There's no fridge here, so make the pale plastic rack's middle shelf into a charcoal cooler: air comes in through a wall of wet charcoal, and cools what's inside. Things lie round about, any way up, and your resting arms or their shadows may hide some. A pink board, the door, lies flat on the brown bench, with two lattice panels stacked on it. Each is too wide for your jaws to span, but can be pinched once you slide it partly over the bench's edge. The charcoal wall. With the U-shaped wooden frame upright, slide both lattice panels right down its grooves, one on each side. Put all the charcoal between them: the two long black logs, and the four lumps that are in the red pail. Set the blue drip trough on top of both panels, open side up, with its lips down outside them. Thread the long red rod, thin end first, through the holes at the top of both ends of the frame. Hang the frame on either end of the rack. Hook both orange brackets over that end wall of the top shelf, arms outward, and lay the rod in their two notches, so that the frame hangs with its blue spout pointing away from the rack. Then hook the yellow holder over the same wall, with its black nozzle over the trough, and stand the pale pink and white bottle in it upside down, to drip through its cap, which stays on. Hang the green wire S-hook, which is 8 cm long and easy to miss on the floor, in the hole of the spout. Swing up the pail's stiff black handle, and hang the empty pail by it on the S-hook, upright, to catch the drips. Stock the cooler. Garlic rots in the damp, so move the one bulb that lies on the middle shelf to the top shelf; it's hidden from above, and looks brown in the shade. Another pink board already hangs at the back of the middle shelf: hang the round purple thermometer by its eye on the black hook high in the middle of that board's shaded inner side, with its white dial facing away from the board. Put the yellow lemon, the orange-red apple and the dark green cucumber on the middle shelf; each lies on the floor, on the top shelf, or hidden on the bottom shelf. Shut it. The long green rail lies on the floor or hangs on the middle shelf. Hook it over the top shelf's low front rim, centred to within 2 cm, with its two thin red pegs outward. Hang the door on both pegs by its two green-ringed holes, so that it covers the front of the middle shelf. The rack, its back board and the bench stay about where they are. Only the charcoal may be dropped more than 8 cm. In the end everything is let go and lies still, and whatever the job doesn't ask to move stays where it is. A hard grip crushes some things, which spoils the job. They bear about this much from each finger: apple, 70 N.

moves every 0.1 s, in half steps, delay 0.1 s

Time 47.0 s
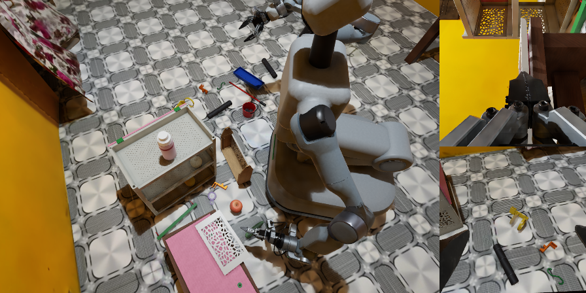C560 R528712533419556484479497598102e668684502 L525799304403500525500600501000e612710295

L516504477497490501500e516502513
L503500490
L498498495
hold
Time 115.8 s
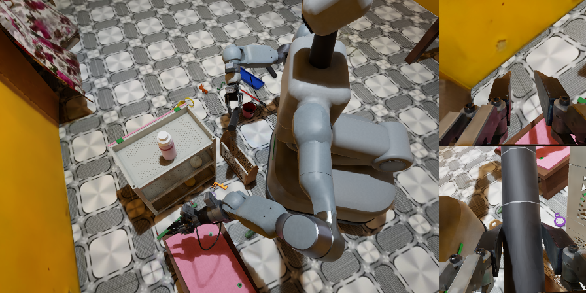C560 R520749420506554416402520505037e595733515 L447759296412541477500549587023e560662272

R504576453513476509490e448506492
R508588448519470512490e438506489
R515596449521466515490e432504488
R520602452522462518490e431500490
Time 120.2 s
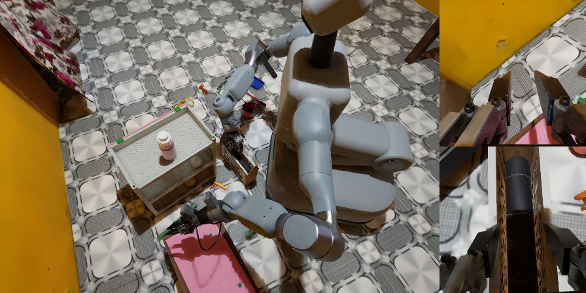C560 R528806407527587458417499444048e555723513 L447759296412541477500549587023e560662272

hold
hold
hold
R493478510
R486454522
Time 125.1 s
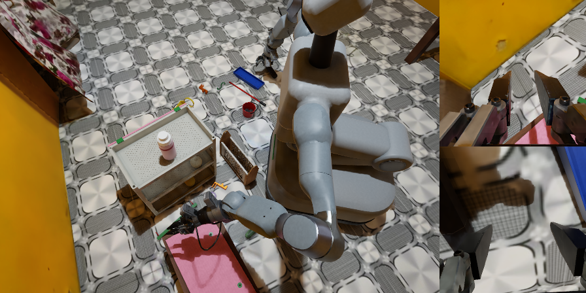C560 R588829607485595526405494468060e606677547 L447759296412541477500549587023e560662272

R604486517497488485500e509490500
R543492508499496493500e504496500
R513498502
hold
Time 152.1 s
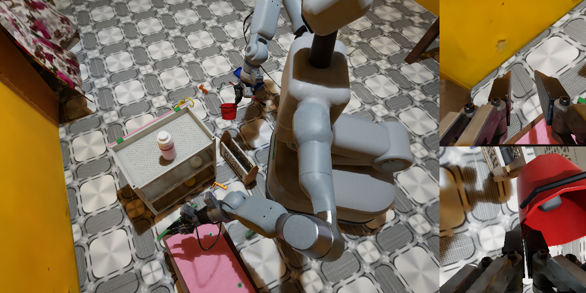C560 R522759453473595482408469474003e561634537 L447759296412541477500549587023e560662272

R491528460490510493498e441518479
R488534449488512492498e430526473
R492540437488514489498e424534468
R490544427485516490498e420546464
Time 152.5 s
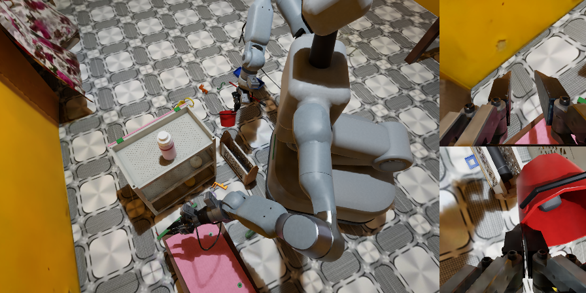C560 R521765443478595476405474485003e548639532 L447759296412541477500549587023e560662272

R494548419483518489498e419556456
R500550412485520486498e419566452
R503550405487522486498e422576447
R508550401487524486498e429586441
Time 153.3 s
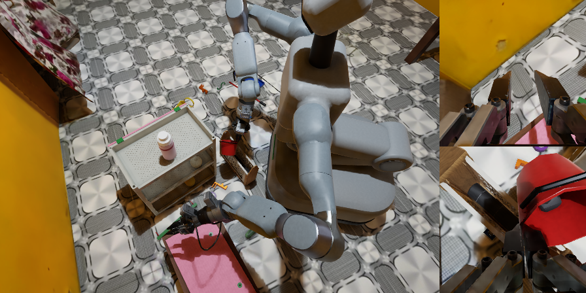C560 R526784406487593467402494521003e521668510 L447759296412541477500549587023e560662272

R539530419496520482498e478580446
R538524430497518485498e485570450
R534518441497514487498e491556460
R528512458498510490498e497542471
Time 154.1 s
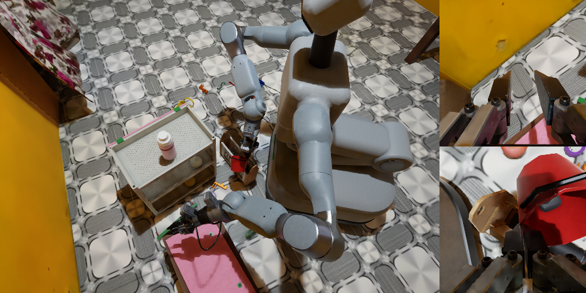C560 R536789390495594466407508536003e517686497 L447759296412541477500549587023e560662272

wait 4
R496500495499504497498e502504501
R485498486497518492498e507518504
R470496476497534485498e514536507
R459494470495546479498e524552510
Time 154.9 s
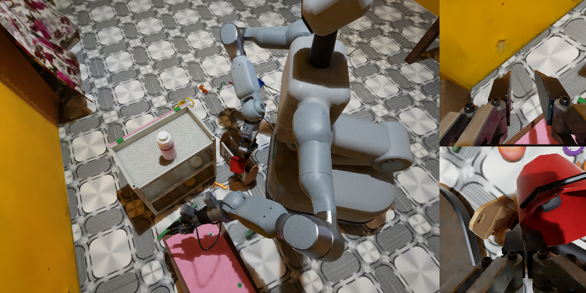C560 R533789387497594465413515547003e519690498 L447759296412541477500549587023e560662272

R454494472496556473498e532560512
R457498478497558467498e537564512
R463500485498556465498e537560512
R471500494497550467498e537552512
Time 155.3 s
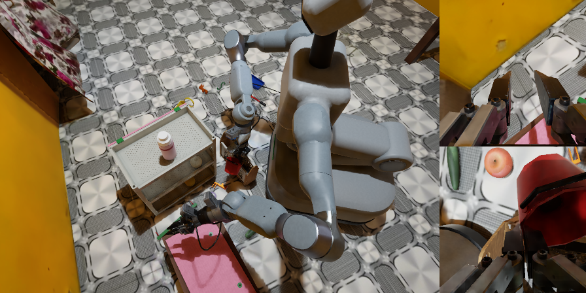C560 R526788383504593464444532576003e524701499 L447759296412541477500549587023e560662272

R480500499498538472498e531542509
R488502501500522482498e520526506
R494500499499510493498e508510502
hold
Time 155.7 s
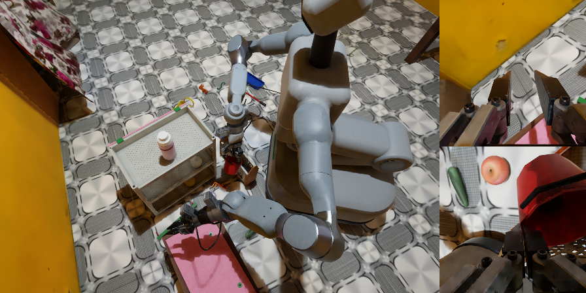C560 R523788382510592461464539584003e529707501 L447759296412541477500549587023e560662272

hold
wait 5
R504502506491498504498
R505504512483496507498
R514504521478498509498e538484567
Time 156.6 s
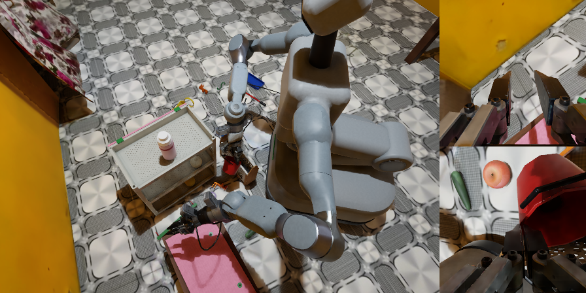C560 R522789384507589456462543582003e533707506 L447759296412541477500549587023e560662272

R519502521471498512498e547478576
R520502526470498514498
R520502526469500513498
R525500522469500511498
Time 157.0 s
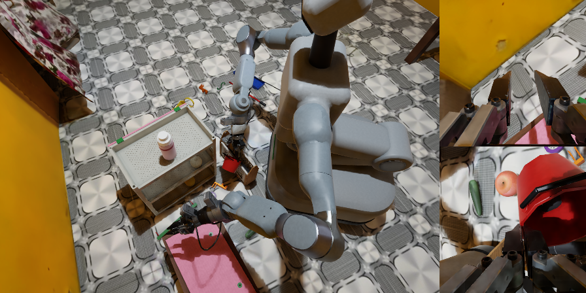C560 R524788388498577436456556570003e544705520 L447759296412541477500549587023e560662272

R522502523471500512498e558486550
R521500520471498512498e551486542
R519502523474498511498
R514504525474500511498
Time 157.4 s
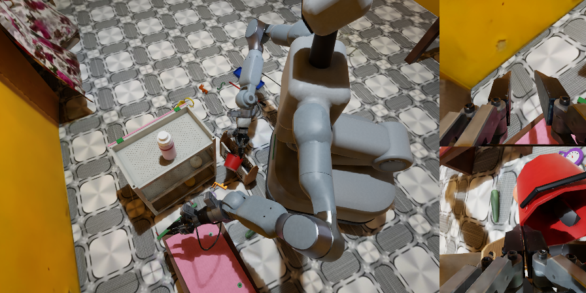C560 R527787391491561421449565556003e556703530 L447759296412541477500549587023e560662272

R515506523474500511498
R513508522477502511498
R512508520479502510498
R511508519479500510498
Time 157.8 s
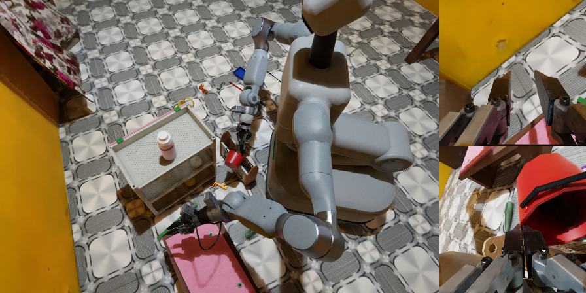C560 R529786395486544411443570543003e564704533 L447759296412541477500549587023e560662272

R511510519478500511498
R510512521479500510498
R512512520480500508498
R507512517482500509498
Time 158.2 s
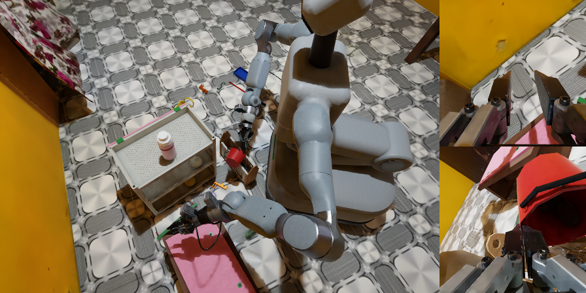C560 R531786399483527405437571531003e568707533 L447759296412541477500549587023e560662272

R507512513485500508498
R506508510484500510498
R508508511482498509498
R507510513485498508498
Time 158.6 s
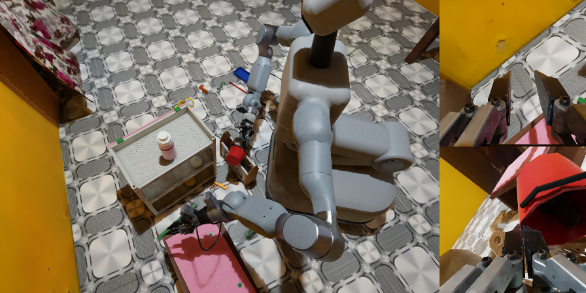C560 R533786401482513402432570521003e570711531 L447759296412541477500549587023e560662272

R503510511487500507498
R502508505491500504498
R503506504491500504498
R504504506487500507498
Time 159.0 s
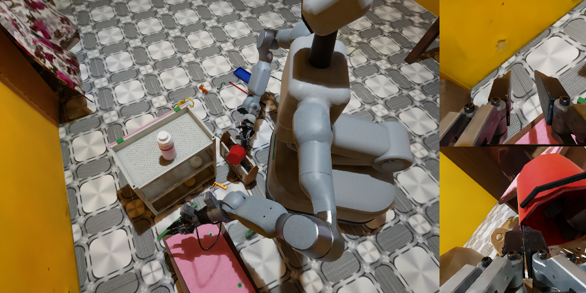C560 R533787403482502402429568515003e571716528 L447759296412541477500549587023e560662272

R504506506488500505498
R504510506491500504498
R504506506487500507498
R504506505488500505498e521530481
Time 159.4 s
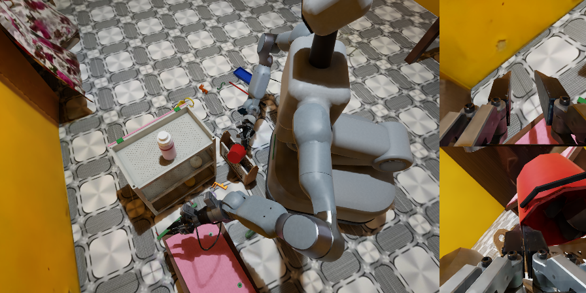C560 R534788404482493402426566509003e573721524 L447759296412541477500549587023e560662272

R504510505491500504498e524530479
R501508507488500505498
R500506504490500506498
R502508505490500506498
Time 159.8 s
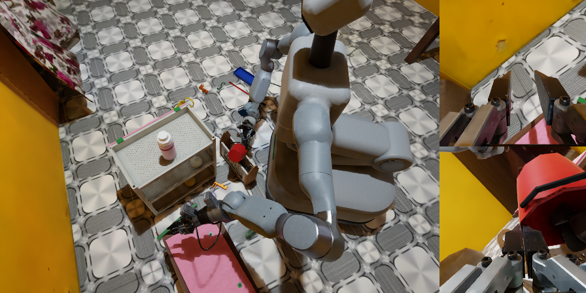C560 R534788406482484403423564504003e576726520 L447759296412541477500549587023e560662272

R504506506487500507498e521534468
R503510504491500504498e524532470
R499508502
hold
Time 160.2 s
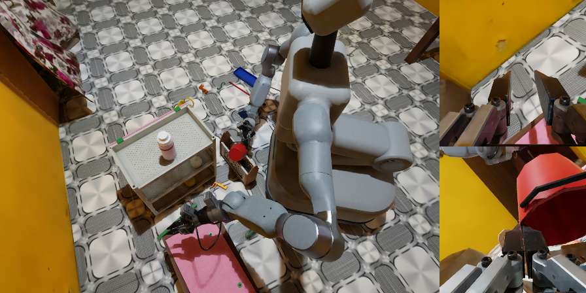C560 R535789407482479404421562501003e578730516 L447759296412541477500549587023e560662272

hold
hold
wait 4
R498498495509500496498
R495496488518500491498
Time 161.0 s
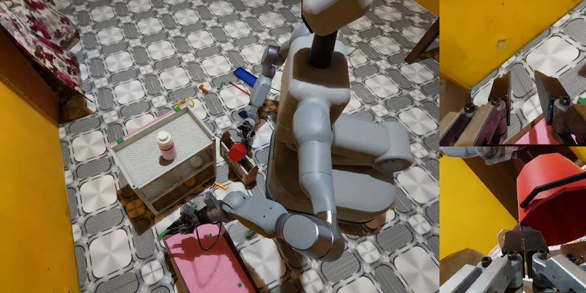C560 R535790406482482403423563503003e578728518 L447759296412541477500549587023e560662272

R491484487524500488498
R490478479528498485498
R493474478530498486498
R491474478530498486498e499450542
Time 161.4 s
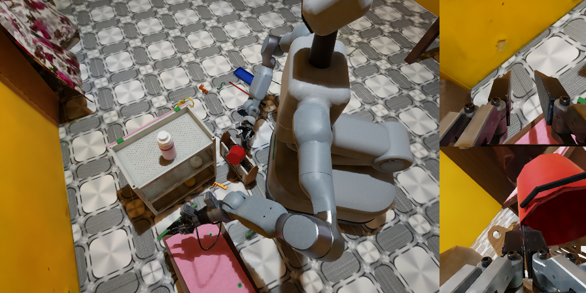C560 R533790403481506402430569517003e577719527 L447759296412541477500549587023e560662272

R493474478530500486498e499456533
R489472477529500488498
R492472476527498487498
R490474475528498485498
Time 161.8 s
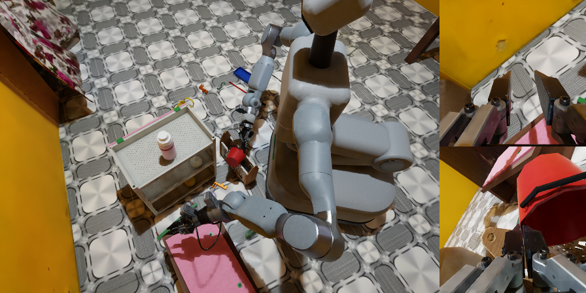C560 R531788398484534407440571536003e575710533 L447759296412541477500549587023e560662272

R489476477530500486498
R488474476529500488498
R488476476529498488498
R488476471529498488498
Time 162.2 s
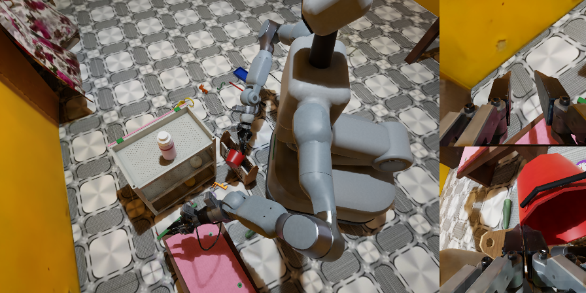C560 R529787395489554417448568551003e570708533 L447759296412541477500549587023e560662272

R486478470529498488498
R486480470529498488498
R482482473531498489498
R483482471531498487498e398490445
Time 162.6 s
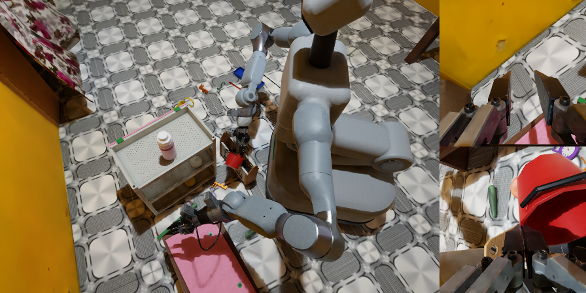C560 R528786390497573432455560566003e557709525 L447759296412541477500549587023e560662272

R481484472531498487498e386476437
R480490478532498490498
R479484480532500490498
R480470478531500487498e394450417
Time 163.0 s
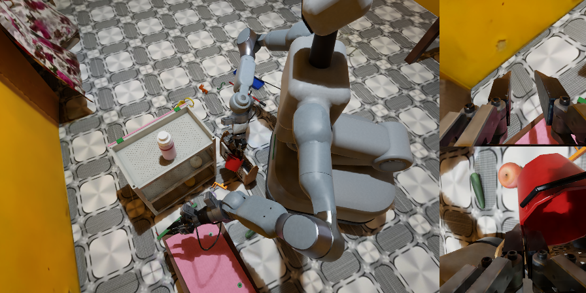C560 R526782384509588453463547580003e535704511 L447759296412541477500549587023e560662272

R477432484522500493498e408424442
R475406496516498499498
R485390499506498501498
R489384495
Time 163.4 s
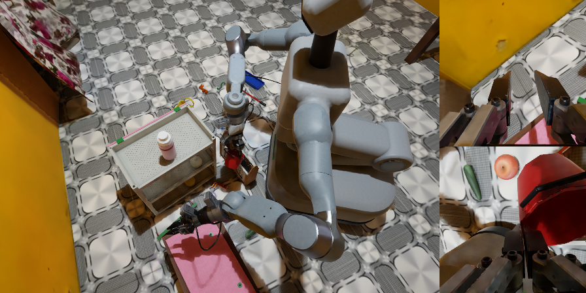C560 R524767383513591461464541584003e523695503 L447759296412541477500549587023e560662272

R493432501
R493478501
hold
hold
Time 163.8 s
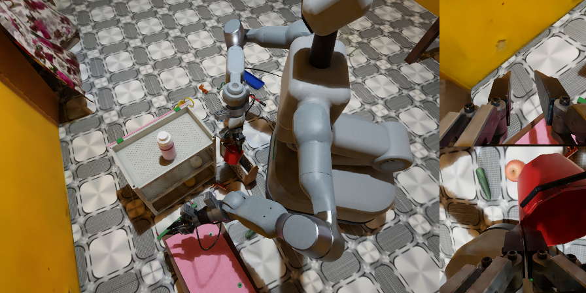C560 R523758382512591461463541584003e522689505 L447759296412541477500549587023e560662272

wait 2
R511518535509498500498e507498513
R540556619530490495498e524496541
R577586705550478490498e543494569
R595586744556474486498e557492581
R597560718548474486498e558492575
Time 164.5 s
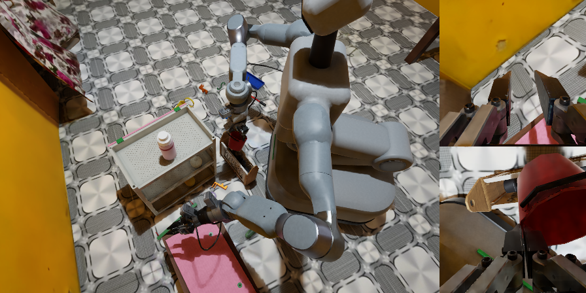C560 R535773419519598492453516587003e528688513 L447759296412541477500549587023e560662272

R570530644531482489498e543494549
R537510555510492494498e518498518
R511502510
hold
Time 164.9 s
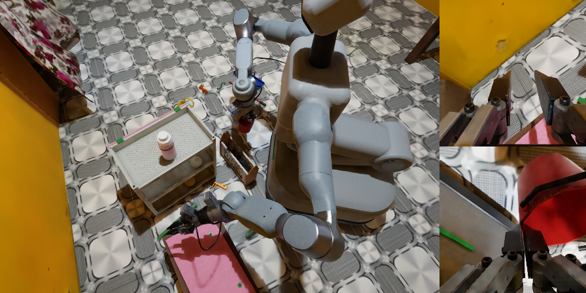C560 R544777437524597507447507585003e534687521 L447759296412541477500549587023e560662272

hold
hold
R503518508504506497498e503508499
R507568530510522489498e520532506
R522632567519540480498e543560513
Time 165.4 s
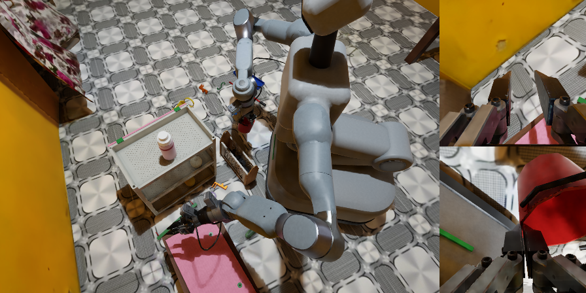C560 R544785441528596508456506590003e538692522 L447759296412541477500549587023e560662272

R549674610531548475498e561574518
R581682636536546473498e567574514
R595656634534536477498e562562511
R576600597526522484498e544540507
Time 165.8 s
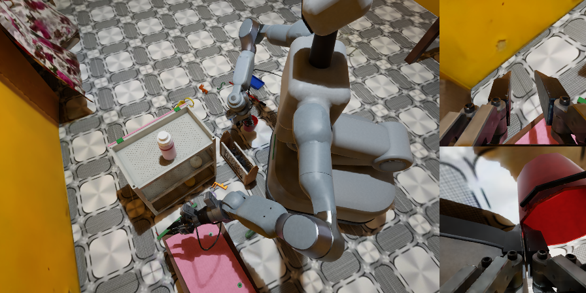C560 R557815463544588517480491598003e546702524 L447759296412541477500549587023e560662272

R536542543511508492498e519518503
R509510509
hold
hold
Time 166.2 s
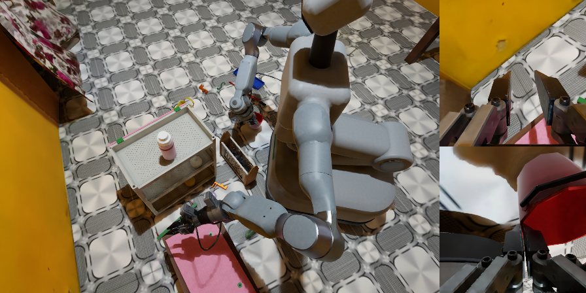C560 R561820468548586519483487598003e550705525 L447759296412541477500549587023e560662272

hold
R499510502
R502516501
R502518501e470488485
R501516498e458482481
R495512506
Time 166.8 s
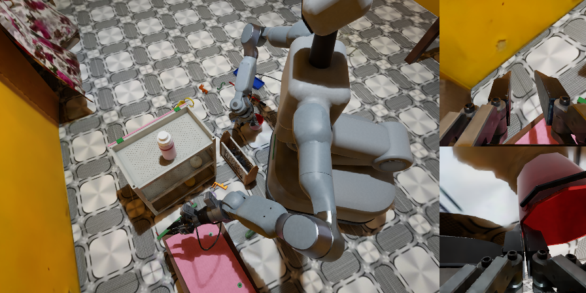C560 R562824468548586519484488598003e547705523 L447759296412541477500549587023e560662272

R495510504
R497510501503498499498e472492484
R500512500e469488482
R495510504
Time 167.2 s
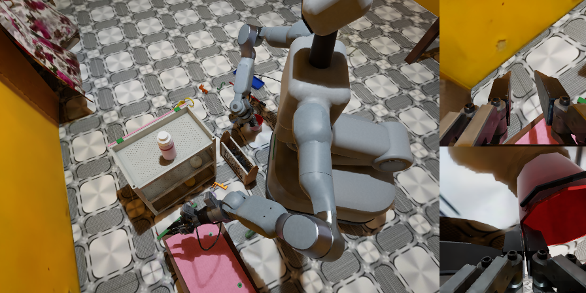C560 R562826468549585520483487598003e543703521 L447759296412541477500549587023e560662272

R495510504
R496510500
R498510499e483494489
R503510499e481492488
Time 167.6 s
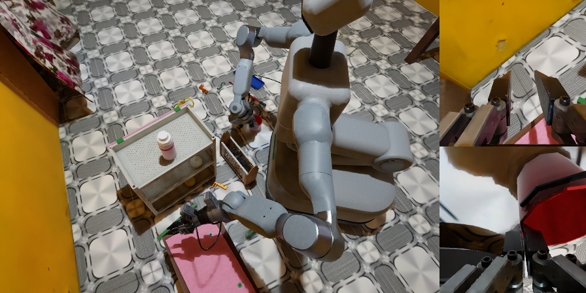C560 R562828468549585520483487598003e541703519 L447759296412541477500549587023e560662272

R496508503
R496508503
R496510500
R498512499
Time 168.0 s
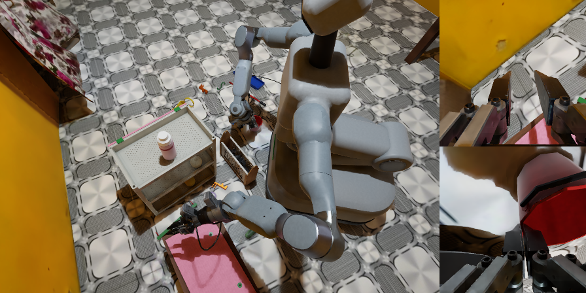C560 R561829468548585520483486598003e539702518 L447759296412541477500549587023e560662272

R500508500
R500504500e488494492
R503504499e488494492
hold
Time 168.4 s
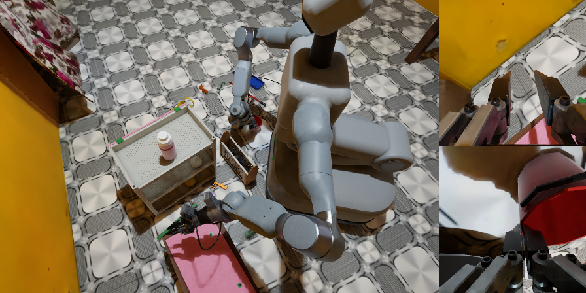C560 R561830468548585520483487598003e538702517 L447759296412541477500549587023e560662272

hold
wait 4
R500504500500500500516
R500504500500500500516
R499502502500500500513
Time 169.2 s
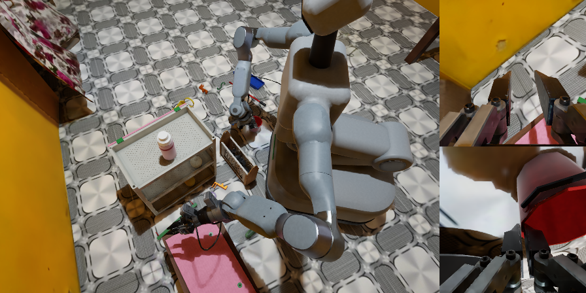C560 R561830468548585520483487598016e538702517 L447759296412541477500549587023e560662272

hold
hold
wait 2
R500484500
R500468500
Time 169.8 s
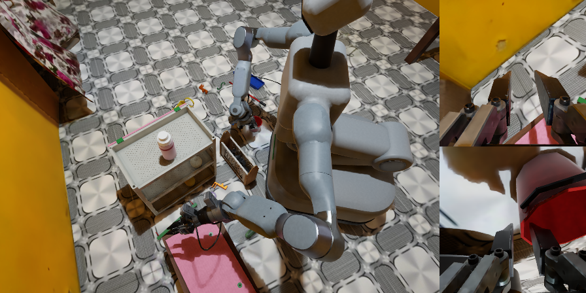C560 R562828468549585520483487598018e538700518 L447759296412541477500549587023e560662272

R498458499500500500540
R498454499500500500540
R496470498499500502540
R497488496499500502540
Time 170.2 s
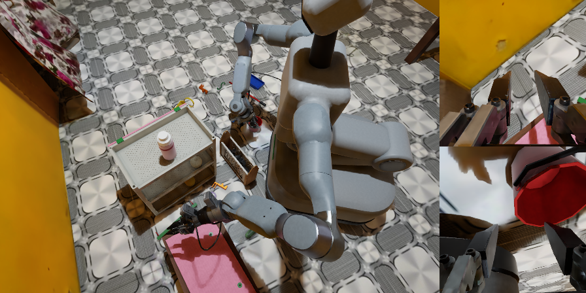C560 R562822468549585520483487598060e538698519 L447759296412541477500549587023e560662272

R499498497500500500540
R498498499500500500528
R498498499502500501512
hold
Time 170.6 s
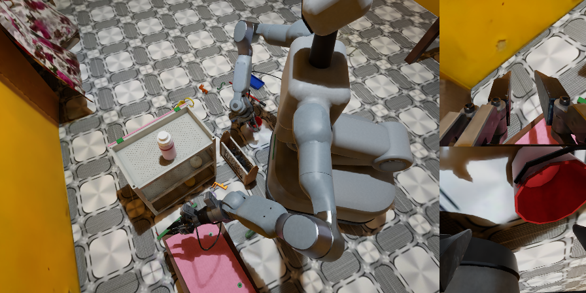C560 R562822469548585521483486598101e538697520 L447759296412541477500549587023e560662272

hold
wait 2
R497500496496506503500e508496511
R488500492489522508500e527484534
R471498490483542516500e558468563
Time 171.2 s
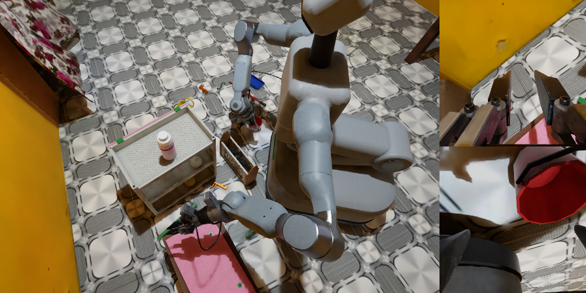C560 R561822467548587514490489599101e542695524 L447759296412541477500549587023e560662272

R445492490477556527500e584454581
R417480491471564535500e606444588
R391462503469564543500e620438582
R374444519473560549500e625438568
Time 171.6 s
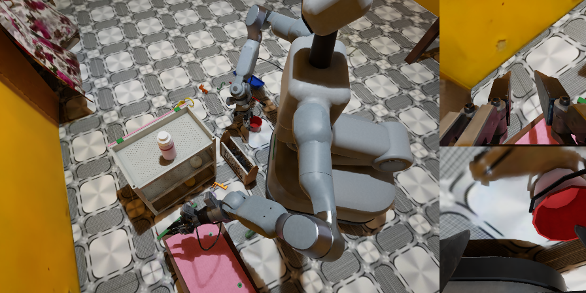C560 R544818466523595479534512593101e560686538 L447759296412541477500549587023e560662272

R377432529476552546500e616444550
R400436532483538538500e594458532
R436456524492522525500e559474517
R476480508497508510500e524490506
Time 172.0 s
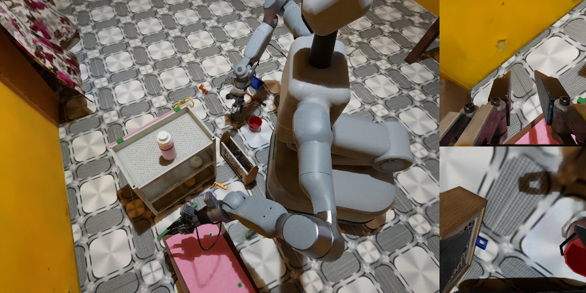C560 R524807472489593466552535578101e578677547 L447759296412541477500549587023e560662272

R496494500
hold
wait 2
R498516526502506501500e508502502
R499560598512522506500e526506502
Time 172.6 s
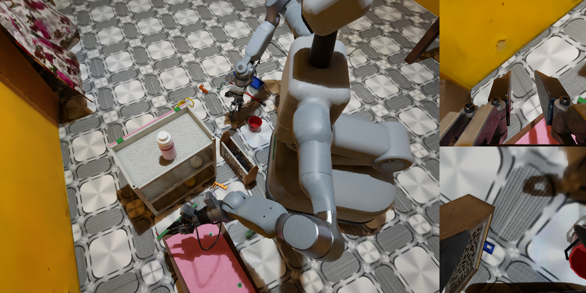C560 R523807472487593465553536577101e582677547 L447759296412541477500549587023e560662272

R516612706530540511500e547510504
R565638803546548512500e563510503
R564588705532528503500e541506503
R599568733539520502500e544500502
